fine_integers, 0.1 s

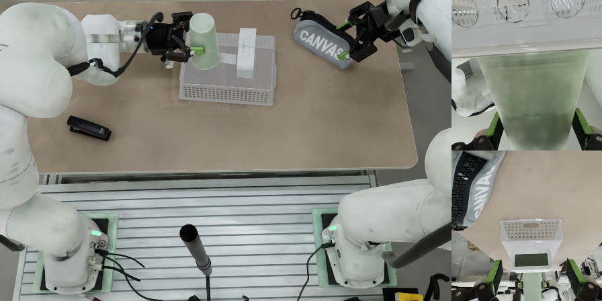R 455 -343 188, 6 58 -82, -99 10 0, 82. L 495 11 175, -10 -99 11, 100 -10 0, 82. Camera -182 -28 1085, 35 -1 -94, -2 -100 0
45463,-34253,18780,-17579,19508,5586,8220,49476,1077,17536,11971,10890,-13342,8220

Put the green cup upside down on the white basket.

45479,-34279,18766,-17581,19521,5576,8220,49613,3044,17728,11996,10894,-13343,8220
